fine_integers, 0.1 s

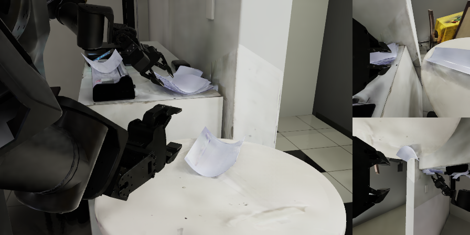R 306 -150 212, 70 72 0, 0 -1 100, 70. L 390 343 189, 68 15 -72, -73 13 -67, 37. Camera 164 -751 462, 22 91 -35, 97 -23 0
30642,-14991,21212,7206,17639,17749,6966,39046,34349,18888,-16563,17818,-5018,3662

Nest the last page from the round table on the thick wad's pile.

30643,-14990,21213,7208,17647,17751,7050,39324,31237,17587,-16054,18917,-5082,3837
